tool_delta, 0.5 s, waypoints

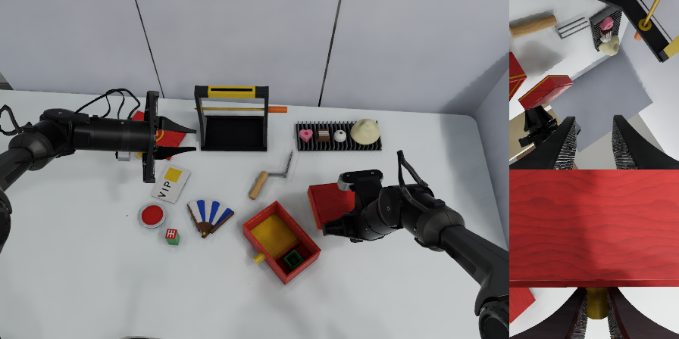R 195 763 299, -11 97 20, 98 8 16, 14. L -124 648 437, 89 41 21, 6 -55 83, 25. Camera 827, 0 87 50, 100 0 0

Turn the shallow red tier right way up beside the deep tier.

R525416431534486537486 L498501500499498498499
